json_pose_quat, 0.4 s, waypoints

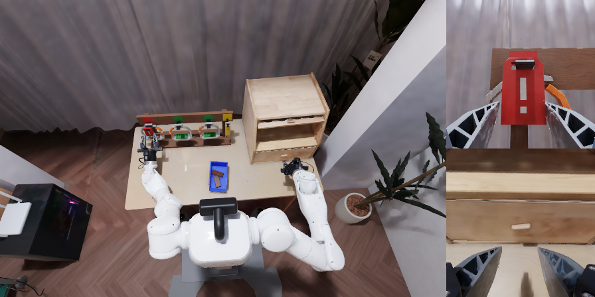R 407 -416 144, 76 4 -65, 5 -100 0, 44. L 634 394 182, 92 -1 39, -1 -100 0, 49. Camera -148 -15 1333, 50 -2 -87, -6 -100 -1
{"right": {"position": [0.407, -0.416, 0.144], "rotation": [0.011, -0.907, -0.025, -0.421], "gripper": 0.044}, "left": {"position": [0.634, 0.394, 0.182], "rotation": [0.007, 0.553, -0.002, 0.833], "gripper": 0.049}}

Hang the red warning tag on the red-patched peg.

{"right": {"gripper": 0.045}, "left": {"position": [0.637, 0.393, 0.182], "rotation": [0.008, 0.553, -0.002, 0.833], "gripper": 0.008}}
